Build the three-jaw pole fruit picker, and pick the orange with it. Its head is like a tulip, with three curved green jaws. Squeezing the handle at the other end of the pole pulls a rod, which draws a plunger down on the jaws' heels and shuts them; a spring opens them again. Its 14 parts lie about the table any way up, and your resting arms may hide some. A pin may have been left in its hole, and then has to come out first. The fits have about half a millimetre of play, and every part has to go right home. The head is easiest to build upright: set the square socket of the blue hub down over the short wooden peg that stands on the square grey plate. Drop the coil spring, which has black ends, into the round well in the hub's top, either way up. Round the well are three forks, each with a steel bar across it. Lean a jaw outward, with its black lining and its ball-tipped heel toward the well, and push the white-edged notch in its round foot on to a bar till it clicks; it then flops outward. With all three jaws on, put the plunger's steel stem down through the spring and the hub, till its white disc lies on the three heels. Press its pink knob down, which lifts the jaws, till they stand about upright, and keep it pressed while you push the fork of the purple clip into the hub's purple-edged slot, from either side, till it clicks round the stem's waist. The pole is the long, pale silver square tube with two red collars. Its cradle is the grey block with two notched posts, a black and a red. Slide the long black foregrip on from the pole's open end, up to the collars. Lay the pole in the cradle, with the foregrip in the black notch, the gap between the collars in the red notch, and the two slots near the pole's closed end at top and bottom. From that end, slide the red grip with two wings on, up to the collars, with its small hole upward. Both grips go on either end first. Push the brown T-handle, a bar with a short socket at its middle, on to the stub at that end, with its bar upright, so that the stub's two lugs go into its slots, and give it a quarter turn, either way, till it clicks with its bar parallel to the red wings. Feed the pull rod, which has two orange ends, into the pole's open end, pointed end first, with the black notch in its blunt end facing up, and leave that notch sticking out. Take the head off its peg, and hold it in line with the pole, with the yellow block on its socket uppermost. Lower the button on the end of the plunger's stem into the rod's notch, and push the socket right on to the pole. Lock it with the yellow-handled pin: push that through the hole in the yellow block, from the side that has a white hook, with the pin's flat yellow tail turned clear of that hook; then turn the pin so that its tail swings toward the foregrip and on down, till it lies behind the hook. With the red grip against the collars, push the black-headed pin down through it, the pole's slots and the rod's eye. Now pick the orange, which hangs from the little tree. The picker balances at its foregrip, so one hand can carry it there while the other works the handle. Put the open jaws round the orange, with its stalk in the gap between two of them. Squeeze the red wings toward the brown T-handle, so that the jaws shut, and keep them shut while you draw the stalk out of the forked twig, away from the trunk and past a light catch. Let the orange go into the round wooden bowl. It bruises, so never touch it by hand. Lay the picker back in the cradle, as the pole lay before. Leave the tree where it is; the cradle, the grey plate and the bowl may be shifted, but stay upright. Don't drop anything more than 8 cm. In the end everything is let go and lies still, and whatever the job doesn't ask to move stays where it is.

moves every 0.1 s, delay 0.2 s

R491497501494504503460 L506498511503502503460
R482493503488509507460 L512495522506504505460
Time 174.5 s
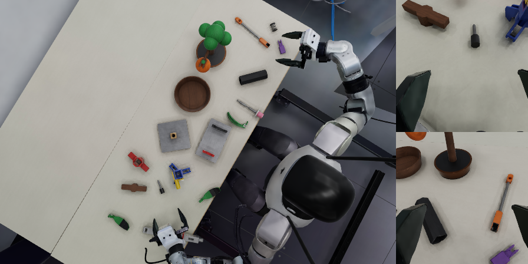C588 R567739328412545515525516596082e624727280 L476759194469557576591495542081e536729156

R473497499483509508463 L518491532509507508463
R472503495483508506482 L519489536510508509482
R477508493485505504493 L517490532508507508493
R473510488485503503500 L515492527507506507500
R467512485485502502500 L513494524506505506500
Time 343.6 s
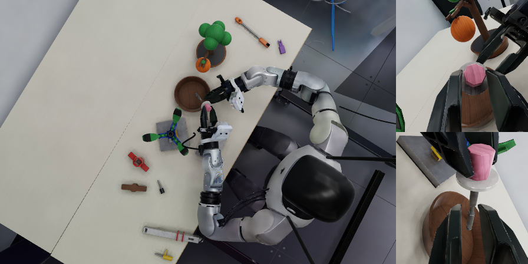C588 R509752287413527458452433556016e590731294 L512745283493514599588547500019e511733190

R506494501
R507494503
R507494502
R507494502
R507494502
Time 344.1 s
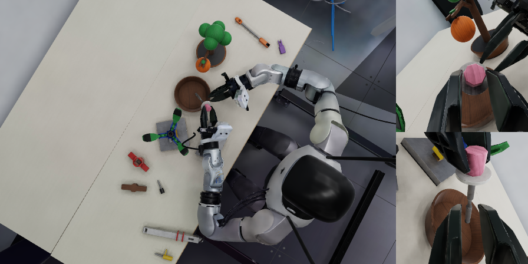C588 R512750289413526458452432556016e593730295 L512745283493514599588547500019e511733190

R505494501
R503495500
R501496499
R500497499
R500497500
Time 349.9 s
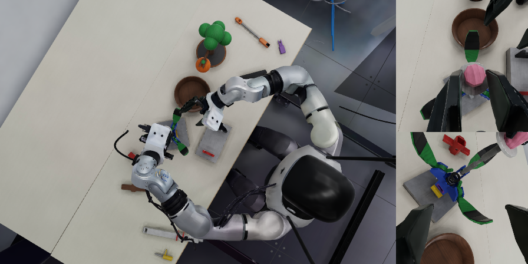C588 R494732270431559458428450548069e570715298 L481722262525573564594497467019e501695201

L504503499504500500490
L503502500
L502502501
L501505500
L501507500
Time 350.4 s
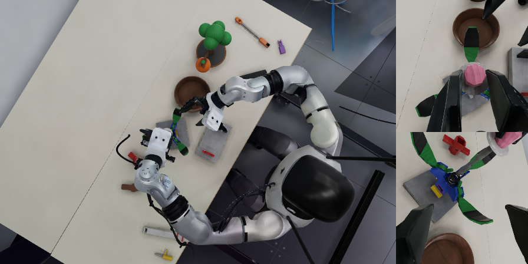C588 R494732270431559458428450548069e570715298 L481724260523570567595499469019e500697197

L501507500
L501506500
L500506500
L500506501
L500506501
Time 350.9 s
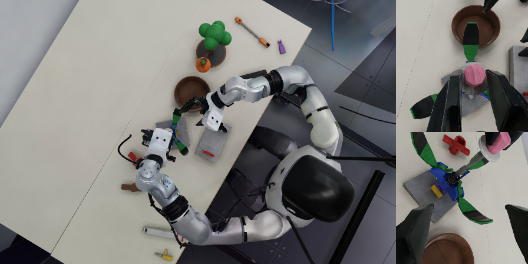C588 R494732270431559458428450548069e570715298 L482727260523570567595498469019e500698196

L500508501
L501507501
L501507501
L501507501
L501506501
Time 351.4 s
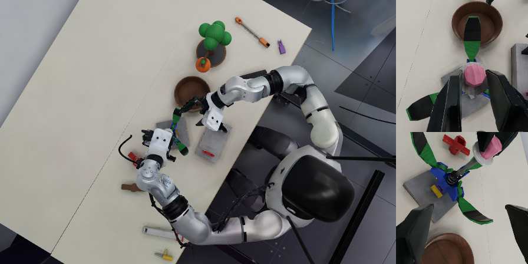C588 R494732270431559458428450548069e570715298 L481730260523570567595499469019e500700196

L501507501
L501508501
L501508500
L500509500
L500509500
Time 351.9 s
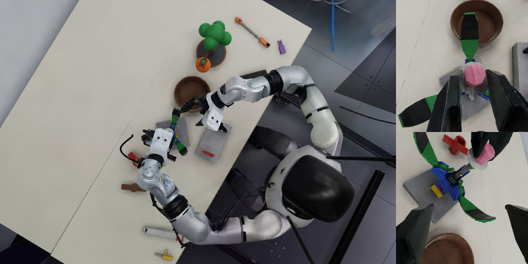C588 R494732270431559458428450548069e570715298 L482733260524570568595499468019e500701196

L500508500
L500507500
L499508500
L500508500
L500508500
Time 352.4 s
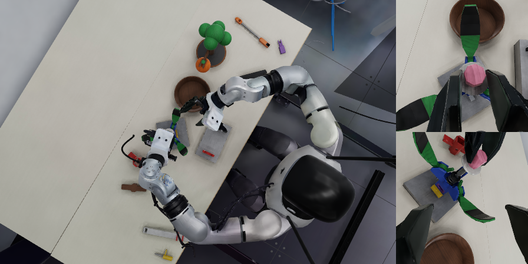C588 R494732270431559458428450548069e570715298 L482736260524570568595499468019e500703196

L500509500
L499508500
L500508500
L499509500
L500509500
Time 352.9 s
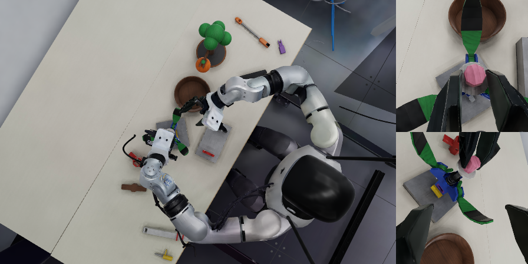C588 R494732270431559458428450548069e570715298 L482739261524570568595498468019e500704196

L500509500
L500509500
L500508500
L500505500
L500503500
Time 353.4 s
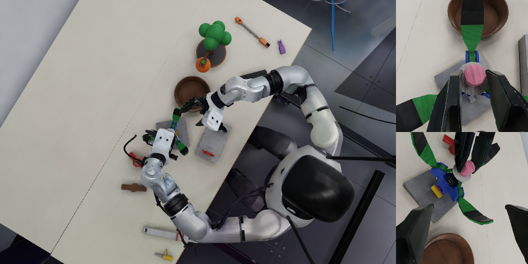C588 R494732270431559458428450548069e570715298 L482742261524570568595498468019e500706196

L500503500
L500503499
L500501499
hold
hold
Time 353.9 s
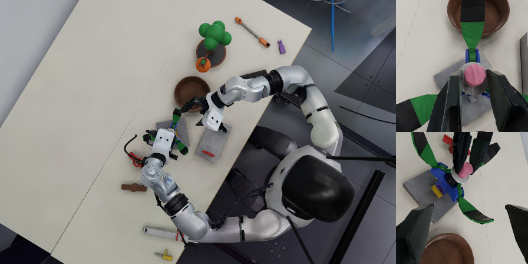C588 R494732270431559458428450548069e570715298 L482743261524570568595499468019e500706196

hold
R509500507497508500461
R519502515495515500461
R527503518493519500475
R528501517493520501494
R528502518493521502500
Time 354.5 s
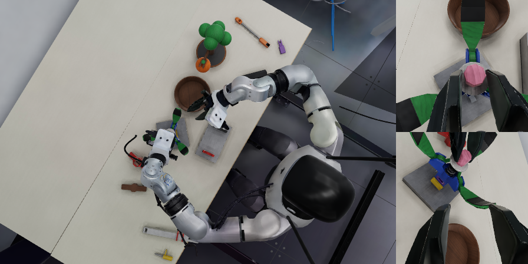C588 R498733274427558465434452558035e575717299 L482743261524569568595499468019e500707196

R528503518493521502500
R527503520494521502500
R527503521494521501500
R528504521494521501500
R529505521494521501500
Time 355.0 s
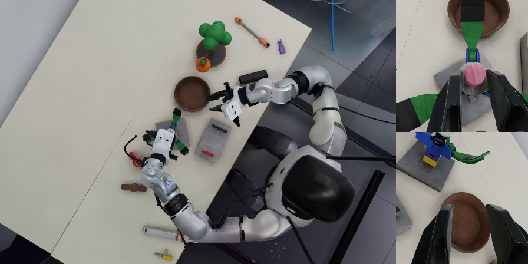C588 R511736282418555484458459581032e589722299 L482743261524569568595499468019e500707196

R529506521494521501500
R529506521494521501500
R529508522494521501500
R530509522495521500500
R530510521495521500500
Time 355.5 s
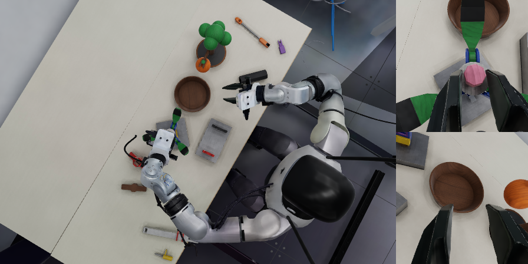C588 R523739292415553506487468594032e600728295 L482743260524569568595499468019e500707196

R530510520494520500500
R531512521494520500500e524504485
R531513521494520499500e525501486
R529512519494520500500
R528512519493521500500
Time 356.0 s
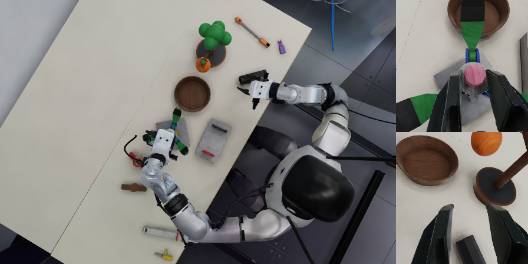C588 R536743301421554529519477595032e609734287 L482743260524570568595499468019e500707196

R531515519493521499500
R532517520492521498500e518499484
R533518520492521498500e519497485
R531517518492520500500
R531517518493520500500
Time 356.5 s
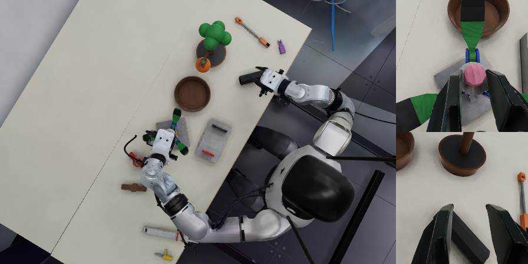C588 R548748311433556548549486586032e615737280 L482743260524570568595499468019e500707196

R531518519493520499500
R532518519493521499500
R533519518492521499500
R533520517492521499500
R533520518492520498500
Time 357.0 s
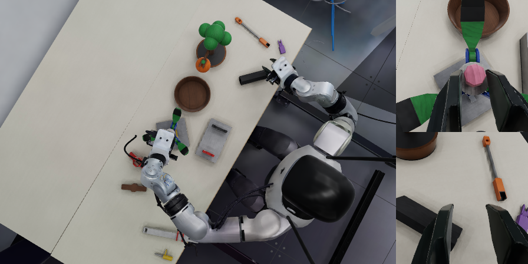C588 R560754320449560561574495567032e618738274 L482743260524570568595499468019e500707196

R522515510494513498500
R519513508495511498500
R519514507495511499500
R520514508495512499500
R515510505496508499500
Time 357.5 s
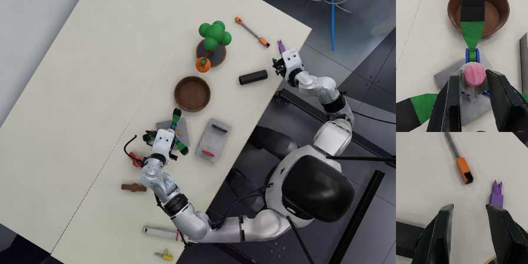C588 R570760327465566567589500546032e616740272 L482743260524570568595499468019e500707196

R512509504497506498500
R511509502497505498500
R511509502497505499500
R511509502497505498500
R509508502498504498500
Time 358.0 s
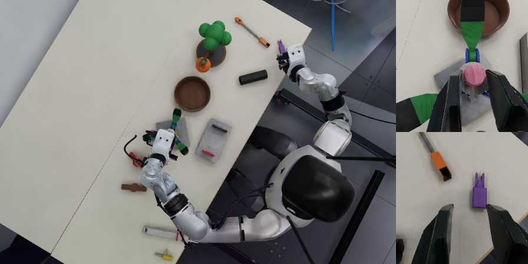C588 R576763331473569568594503534032e615741271 L482743260524570568595499468019e500707196

R509507502498504498500
R510507501498504498500
R509506501498503498500
R506505499
R504503498
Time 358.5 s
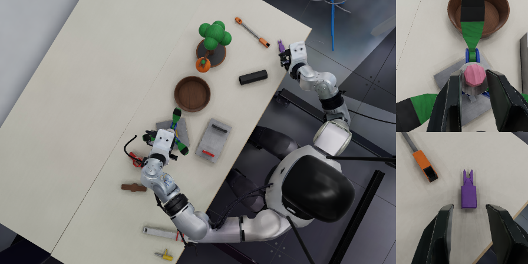C588 R578765333478570568596504527032e614742271 L482743260524570568595499468019e500707196

R503502498
R503502498
R502502498
R502502497
R502502497
R501501498
hold
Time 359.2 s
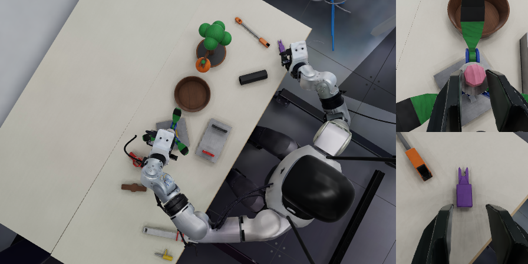C588 R580766333480571567597503526032e614742271 L482743260524570568595499468019e500707196

hold
hold
R498505504501499501500
R497508507502498501500
R498510509503499500500
R500507506
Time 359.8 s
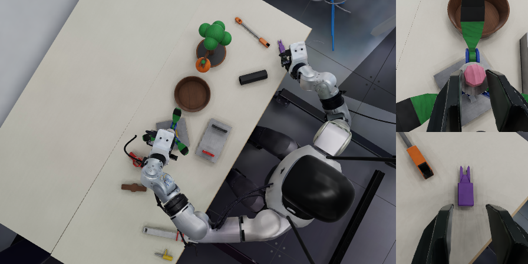C588 R579767333478571567596503527032e615742271 L482743260524570568595499468019e500707196

R500506505
R499506505
R499507506
R498506507
R499507507
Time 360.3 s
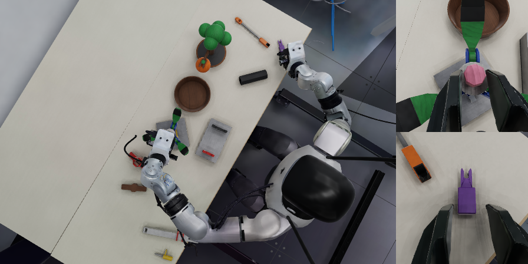C588 R578770335478569569596502528032e615742271 L482743260524570568595499468019e500707196

R499505505
R500502503
hold
R500500501500500501476
R500500501500500501476
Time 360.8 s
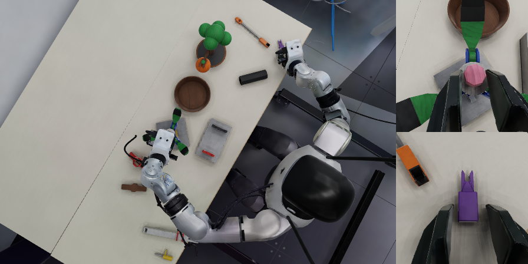C588 R578771337478570569596502528032e614742272 L482743260524570568595499468019e500707196

R501500502500500500488
R502500501500500500492
R501500501500500500492
R500500500500500500492
hold
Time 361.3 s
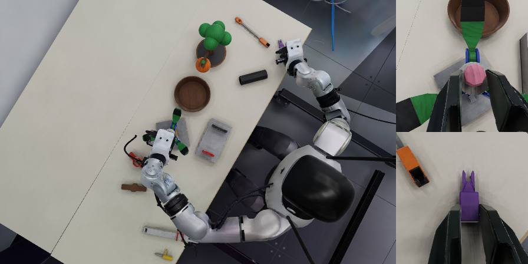C588 R578771337478569568596503529017e614741273 L482743260524570568595499468019e500707196

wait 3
R497486499 L500504500
R493472497500498500490 L500507500
R479470489500492501490 L500509501
R470476483500488501490 L500509501
R465483479499486500490 L500508501
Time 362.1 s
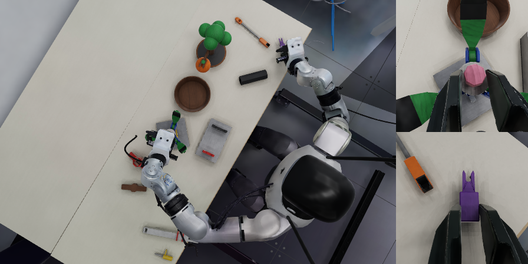C588 R576766337478569569596502529017e613741274 L482744260524569568595499468019e500707196

R476489485499490500490 L500507500
R475492483499489499490 L500508500
R471492479499487499490 L500511500
R463489475499484500490 L500512500
R474494481499488500490e499495509 L500512500
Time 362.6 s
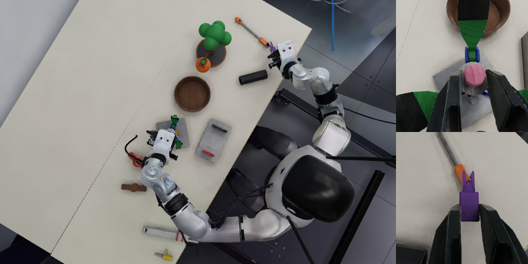C588 R565759331468569564590502543017e609741278 L482745261524569569594499467019e500708196

R474495480499488499490e501493510 L500512499
R470494476499486500490 L500512499
R463493471498484501490 L500512499
R464494470499483500490 L500511498498498499490
R465495469499483499490 L500512498498498499490
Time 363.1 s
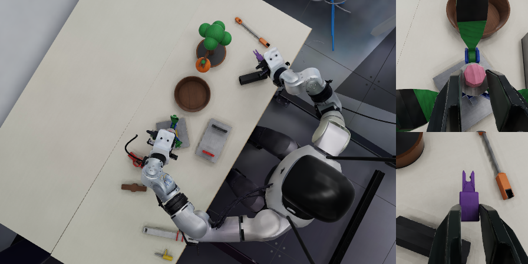C588 R553756323457570557581501559017e606740282 L482745261525568569594500467019e501708196

R467496470499483499490e488493514 L500511498498498499490
R467496469498483499490e488491514 L499511498497498499490
R467498468498483499490 L500512498497498499490
R467499468497484499490 L500512498497498499490
R470501469498484498490 L500510498
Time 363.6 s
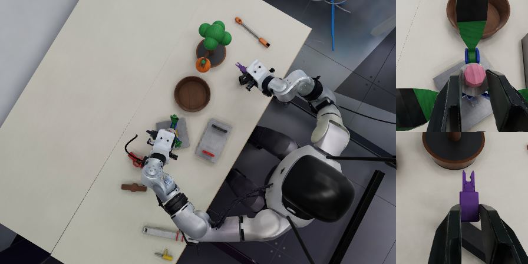C588 R539752312445570546564500577017e600738287 L482746261525568569594499467019e501708196

R470502467498483498490 L500508498
R472502469498484498490e481495506 L500508498
R473503469498484498490e480494506 L500508498
R472504467498484499490 L500508498
R473504468498485499490 L500508498
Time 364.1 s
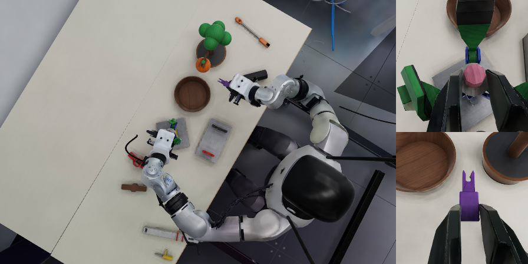C588 R525751299437571531545500589017e589737290 L482746261525568569595499467019e501709196

R473504470500485499490 L500508498
R474505469500484498490 L500508498
R475505470500485499490 L500508498
R476506470500485499490 L500508498
R475506468500484499490e478492498 L499508498
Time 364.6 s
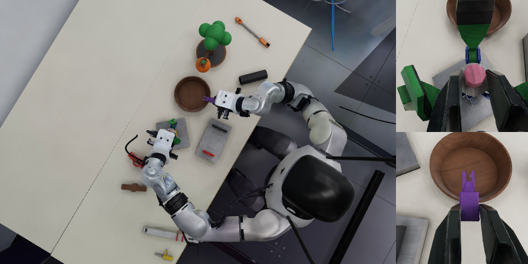C588 R512753285432572513521502598017e579735289 L482746261525568569595499467019e501709196

R476506470500485499490e479490500 L500508498
R477507469500485499490 L500508498
R479508470499486499490 L500508498
R481507473500487499490 L500508498
R485506479500490500490 L500508498
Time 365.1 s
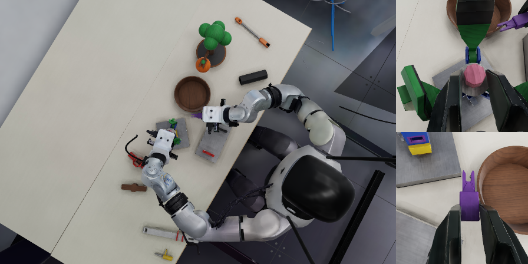C588 R504756273432573498500503600017e571733288 L482746261525568569595499467019e501709196

R490502487500494501490 L500508498
R490501490500496501490 L499508498
R489499490500496501490 L499508498
R488499490500496501490 L500508498
R490499491500497501490 L500508498
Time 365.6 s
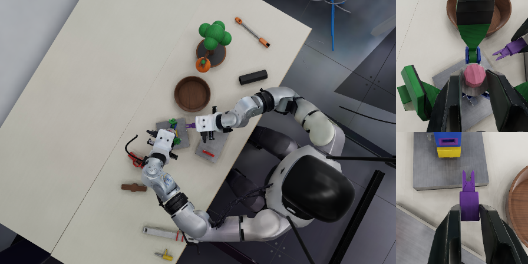C588 R499759266434574490489503599017e567732287 L482746261525568569595499467019e501709196

R490499492 L500508498
R490498492500497501490 L499508498
R490497493500497502490 L500508498
R491497493501497502490 L500508498
R493497494 L500508498
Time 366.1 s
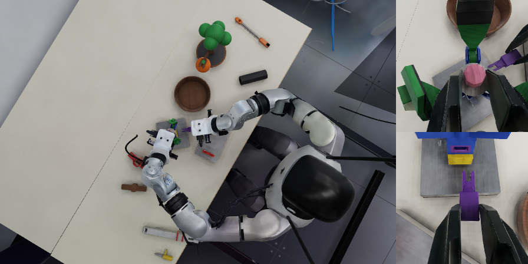C588 R496761263434574488486504599017e564731285 L482746261525568569595499467019e501709196

R494496496 L500508498
R496495497 L500508498
R496494497 L500508498
R496494496 L500508498
R496494496 L500508498
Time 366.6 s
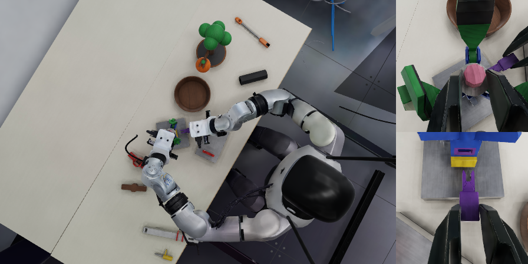C588 R495761263434574487484503599017e563731285 L482746261525568569595499467019e501709196

R497495497 L499508498
R498497499 L500508498
R499498499 L500508498
L500508498
L500508498
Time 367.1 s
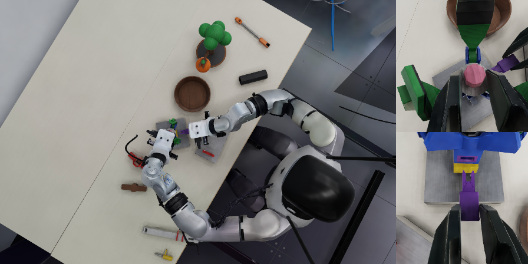C588 R494760262433573487483502599017e562730285 L482746261525568569595499467019e501709196

L499508498
R497500499497499501490 L500508498
R495499499495498503490 L500508498
R494499500497498503490 L500508498
R494500502 L499508498
R494501500 L500508498
R493500499 L500508498
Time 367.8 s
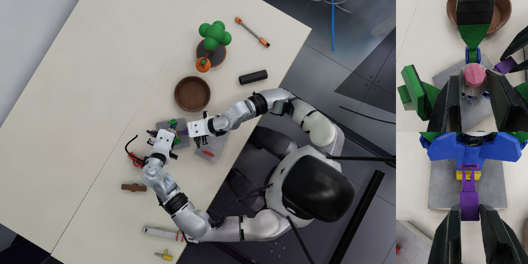C588 R493759261432571482481506598017e562730285 L482746261525568569595499467019e501709196

R493501500 L500508498
R493501500 L500508498
R492500499 L500508498
R493500499 L500508498
R493501499 L500508498
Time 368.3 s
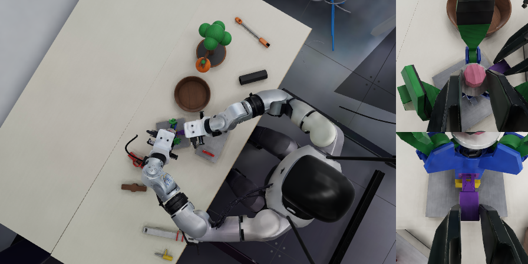C588 R490759261432571483481506598017e560729284 L482746261525568569595499467019e501709196

R492501499 L500508498
R493501500 L500508498
R493500499 L499508498
R492500499 L500508498
R492500500 L500508498
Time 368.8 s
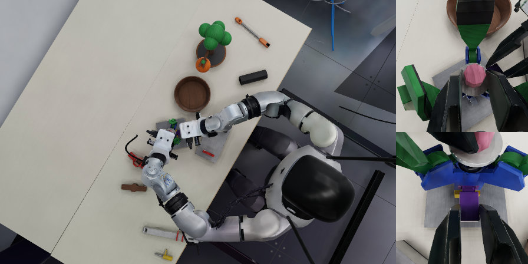C588 R487759261432571483481506598017e558727283 L482746261524568569595499468019e501709196

R495500500 L500508498
R500500500500500500490 L500508498
R500500500 L501508498
L501508498
L501508498
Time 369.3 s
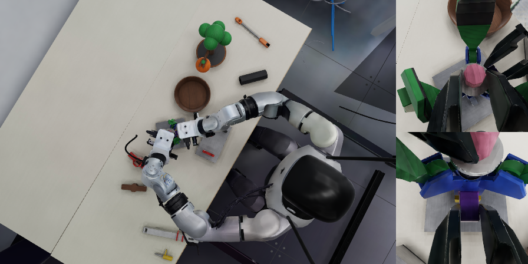C588 R485759260433572482481507598017e556726282 L482746261524568569595499468019e501709196

L501504498
L501501498
L501498498
L501495498
L500496498
L500499498
R500500500500500500514 L500499498500500500514
R500500500500500500510 L500499498500500500506
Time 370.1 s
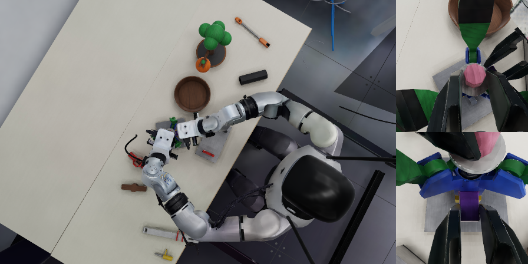C588 R485759260432572482481507598017e556726282 L482746261523569569595499469019e500708196

R500500500500500500507
hold
hold
hold
hold
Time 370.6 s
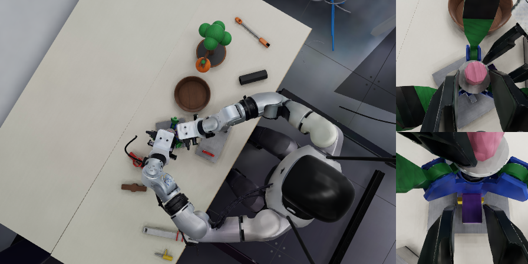C588 R485759260432571482481507598026e557726282 L482746260523569568595499469025e501708195

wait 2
R510491504 L496488491
R520481507 L493478480
R529480511499499500518 L492475477
R532484514499498500518 L494477481
R532488517499497500510 L496479484
R531491518499497501500 L497484484501495500508
R531493518498497501500 L497490483502490500508
